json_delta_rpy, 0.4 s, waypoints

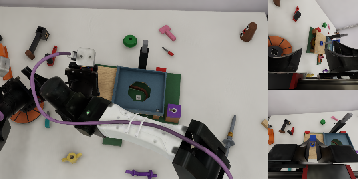R 393 117 162, 96 -12 -25, -13 -99 0, 22. L 356 245 113, 81 -40 -44, 5 -69 72, 91. Camera -12 22 863, 44 -4 -90, -1 -100 4

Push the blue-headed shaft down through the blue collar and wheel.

{"right": {"position": {"x": -1.4, "y": 0.1, "z": -4.6}, "rotation": {"roll": 0.2, "pitch": 0.2, "yaw": 0.2}, "grip": 0.00}, "left": {"position": {"x": 0.0, "y": -0.1, "z": 0.1}}}
